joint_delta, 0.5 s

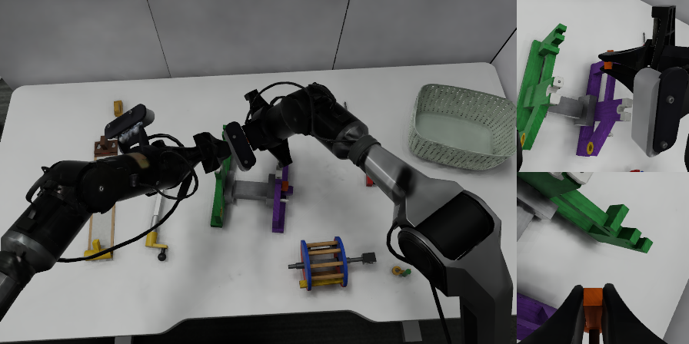R joints 34 125 -106 10 49 -91, 430 19 146, 30 38 -88, 80 41 45, 10. L joints -21 77 -61 -22 37 -21, 327 107 260, 50 -48 -72, 3 -82 57, 99. Camera 14 11 861, 43 0 -90, -4 -100 -2

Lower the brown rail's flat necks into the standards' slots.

R434619336829574569490 L499500500507497500501
